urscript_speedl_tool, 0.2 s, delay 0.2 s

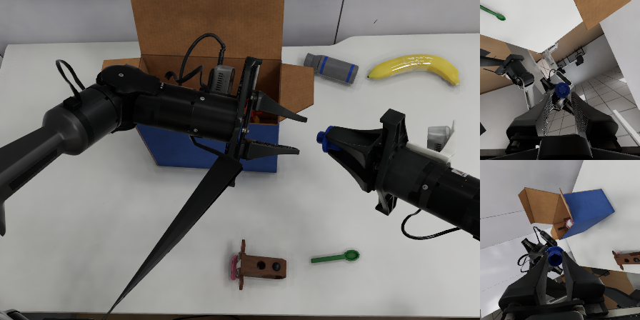R 99 538 253, -74 31 60, 13 93 -33, 23. L 40 538 268, 96 26 -13, 24 -48 84, 35. Camera 851, -5 92 40, 100 5 0

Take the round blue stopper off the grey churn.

speedl(in_tool([0.001, 0.000, -0.003, 0.00, 0.00, 0.00]), a=5) # right
rq_move(210) # right
speedl(in_tool([0.002, 0.000, 0.030, 0.01, -0.02, 0.01]), a=5) # left
rq_move(163) # left
